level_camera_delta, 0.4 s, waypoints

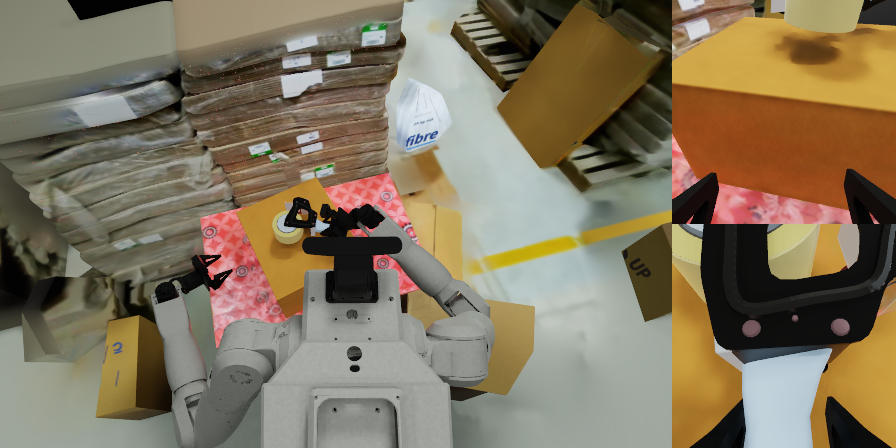R -63 1161 662, -74 65 18, 22 -2 98, 47. L -427 1206 540, 75 24 62, 64 -1 -77, 76. Camera 1452, -2 86 50, 100 2 0

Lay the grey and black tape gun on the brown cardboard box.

R466510500496493496455 L500500500500500500502
